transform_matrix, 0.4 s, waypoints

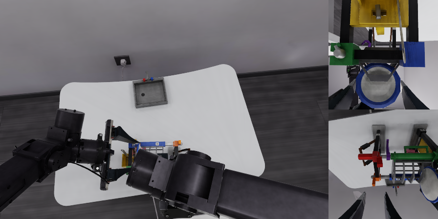R 208 -47 216, 37 -6 -93, 12 99 -1, 28. L 238 56 183, -10 -85 -51, 99 -11 -1, 63. Camera 135 -7 743, 37 -5 -93, -13 -99 0
right matrix: -0.923 0.119 0.367 0.208 0.105 0.993 -0.057 -0.047 -0.371 -0.014 -0.928 0.216; gripper: 0.028
left matrix: 0.052 0.993 -0.102 0.238 0.511 -0.114 -0.852 0.056 -0.858 -0.008 -0.513 0.183; gripper: 0.063

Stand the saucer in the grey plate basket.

right matrix: -0.932 0.127 0.338 0.217 0.120 0.992 -0.042 -0.053 -0.341 0.002 -0.940 0.173
left matrix: 0.060 0.994 -0.096 0.238 0.514 -0.113 -0.850 0.056 -0.856 0.002 -0.518 0.171; gripper: 0.023
